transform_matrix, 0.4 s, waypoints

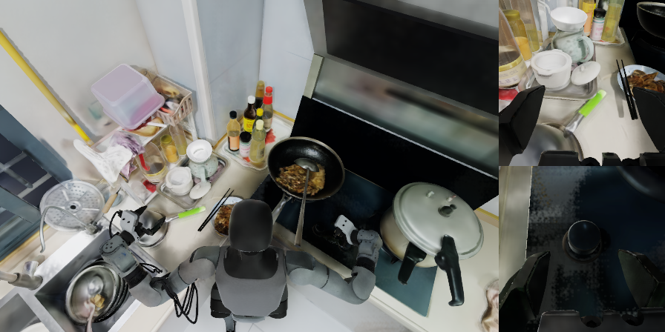R 187 -308 48, 40 61 -69, 84 -55 -1, 63. L 146 354 187, 86 -43 -26, -43 -90 6, 82. Camera -176 17 999, 56 2 -83, 7 -100 3
right matrix: 0.382 0.836 0.395 0.187 0.572 -0.549 0.609 -0.308 0.726 -0.007 -0.687 0.048; gripper: 0.063
left matrix: 0.264 -0.428 0.865 0.146 -0.061 -0.902 -0.428 0.354 0.963 0.060 -0.264 0.187; gripper: 0.082

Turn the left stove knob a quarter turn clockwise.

right matrix: 0.391 0.836 0.385 0.204 0.578 -0.548 0.604 -0.286 0.716 -0.014 -0.698 0.021; gripper: 0.054
